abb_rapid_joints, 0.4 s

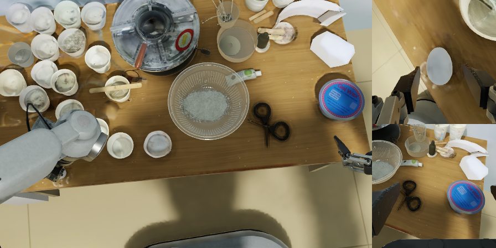R joints -116 76 74 133 19 -29 -41, 296 -342 270, 77 20 -60, 27 -96 2, 100. L joints 2 -39 76 -95 -150 -24 -75, 323 353 34, -12 37 -92, 81 -50 -30, 50. Camera 149 41 1237, 20 -3 -98, -13 -99 0
T_ROB_R: MoveAbsJ [-115.8,76.4,74.4,133.3,18.8,-29.5,-41.2], vmax, fine, tool0;
T_ROB_R: g_MoveTo 100.4;
T_ROB_L: MoveAbsJ [1.5,-39.2,76.2,-94.9,-150.3,-24.4,-74.8], vmax, fine, tool0;
T_ROB_L: g_MoveTo 49.5;

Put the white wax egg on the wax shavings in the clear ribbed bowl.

T_ROB_L: MoveAbsJ [2.5,-39.8,76.6,-93.2,-150.3,-24.0,-74.0], vmax, fine, tool0;
T_ROB_L: g_MoveTo 19.8;
